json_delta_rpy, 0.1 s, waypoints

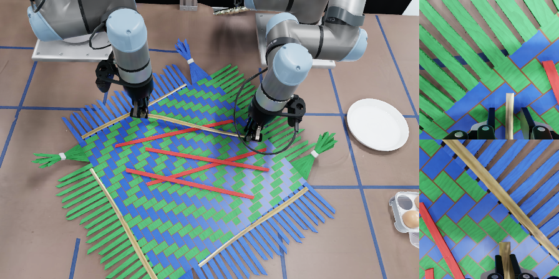R 353 -118 43, -1 0 -100, -99 14 1, 11. L 401 178 19, -2 -14 -99, 99 -12 0, 28. Camera 870 14 802, -50 6 -87, 1 100 6

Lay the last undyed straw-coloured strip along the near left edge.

{"right": {"position": {"x": 1.1, "y": 0.6, "z": 13.7}, "rotation": {"roll": 0.1, "pitch": -0.2, "yaw": 0.3}, "grip": 0.00}, "left": {"position": {"x": 0.0, "y": 0.0, "z": 0.1}, "grip": 0.31}}
